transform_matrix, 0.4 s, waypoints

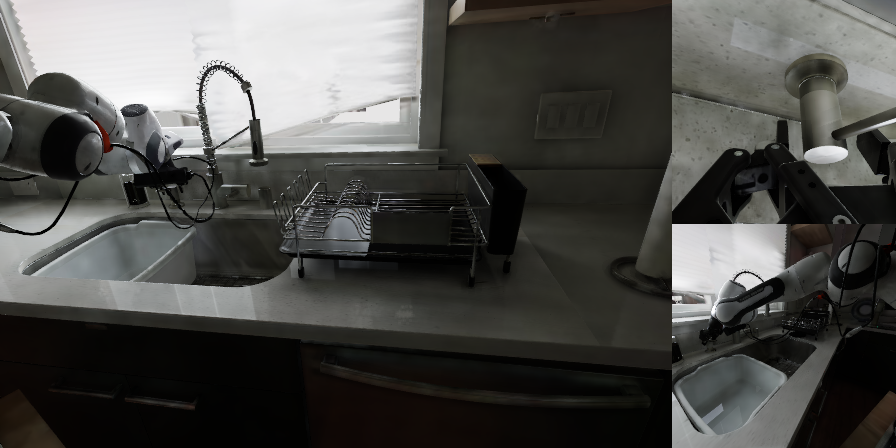R 707 547 59, 39 44 -81, -75 66 0, 54. Camera 94 -605 413, 73 56 -40, 59 -81 -5
matrix: -0.532 -0.752 0.389 0.707 -0.609 0.659 0.441 0.547 -0.588 -0.002 -0.809 0.059; gripper: 0.054

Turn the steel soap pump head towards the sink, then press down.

matrix: -0.527 -0.755 0.390 0.705 -0.612 0.655 0.443 0.545 -0.590 -0.006 -0.808 0.064; gripper: 0.055
